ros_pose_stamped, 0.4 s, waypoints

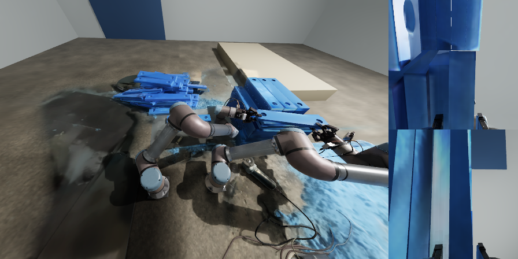R 221 -910 355, 99 11 0, 0 0 100, 41. L 322 -539 355, -34 -94 0, 0 0 100, 40. Camera -203 5 893, 63 -9 -77, -9 -99 4
right_pose: {position: {x: 0.2213, y: -0.9099, z: 0.3555}, orientation: {x: 0.472, y: 0.525, z: 0.527, w: 0.473}}
right_gripper: {position: 0.0410}
left_pose: {position: {x: 0.3223, y: -0.5388, z: 0.3554}, orientation: {x: 0.697, y: -0.121, z: -0.121, w: 0.697}}
left_gripper: {position: 0.0397}

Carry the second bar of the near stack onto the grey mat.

right_pose: {position: {x: 0.2219, y: -0.9091, z: 0.3561}, orientation: {x: 0.472, y: 0.527, z: 0.527, w: 0.472}}
right_gripper: {position: 0.0008}
left_pose: {position: {x: 0.3230, y: -0.5378, z: 0.3564}, orientation: {x: 0.696, y: -0.121, z: -0.122, w: 0.697}}
left_gripper: {position: 0.0000}
